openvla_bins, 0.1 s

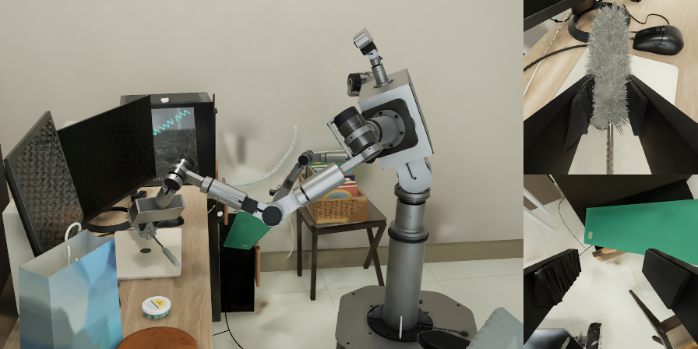R 44 163 2643, -48 77 42, 23 -35 91, 72. L -355 158 1774, -39 46 79, 87 -9 49, 30. Base. Camera 839, 0 -94 -34

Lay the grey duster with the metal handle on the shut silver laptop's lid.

128 128 128 128 128 128 254 127 137 124 128 128 128 0 128 128 128
